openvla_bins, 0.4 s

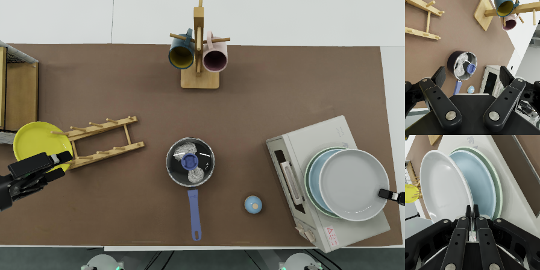R 477 155 573, -66 -16 74, 67 33 67, 7. L -307 65 499, 57 -31 76, 59 -49 -64, 87. Camera 864, 1 -12 -99

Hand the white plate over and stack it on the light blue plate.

128 128 148 129 130 126 0 127 128 128 128 127 129 255
